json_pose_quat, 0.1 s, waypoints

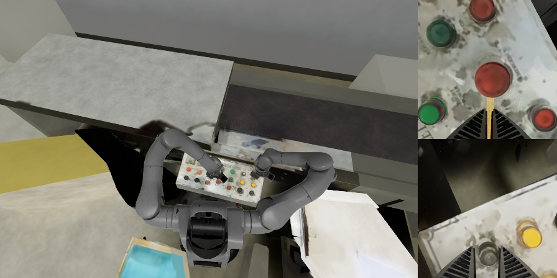R 377 -304 39, 15 -6 -99, -81 56 -16, 29. L 370 -17 33, 20 -1 -98, -75 65 -15, 5. Camera -122 -12 1354, 51 3 -86, 5 -100 -1
{"right": {"position": [0.377, -0.304, 0.039], "rotation": [0.050, -0.464, 0.882, -0.063], "gripper": 0.029}, "left": {"position": [0.370, -0.017, 0.033], "rotation": [0.088, -0.417, 0.903, -0.044], "gripper": 0.005}}

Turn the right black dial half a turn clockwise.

{"right": {"position": [0.377, -0.305, 0.039], "rotation": [0.050, -0.453, 0.888, -0.064], "gripper": 0.024}, "left": {"position": [0.375, -0.014, 0.058], "rotation": [0.091, -0.418, 0.902, -0.050], "gripper": 0.004}}
